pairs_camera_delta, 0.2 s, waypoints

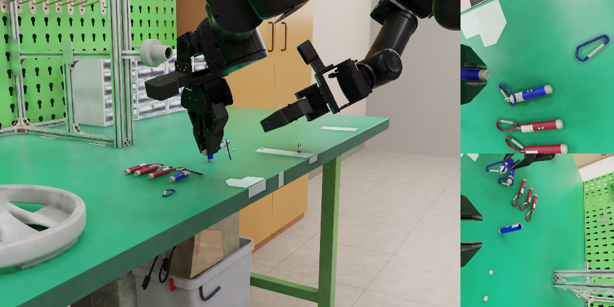R 86 -67 1284, -90 44 3, 0 -5 100, 26. L -44 -13 1137, 2 91 41, -71 -28 65, 13. Camera 297, 0 -98 -22

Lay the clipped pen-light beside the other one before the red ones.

R: position x=-2 y=-3 z=+5 rotation rx=+0.2 ry=+8.3 rz=-3.0 grip=+1 | L: position x=-5 y=+1 z=+0 rotation rx=-5.6 ry=-6.7 rz=-2.1 grip=-2
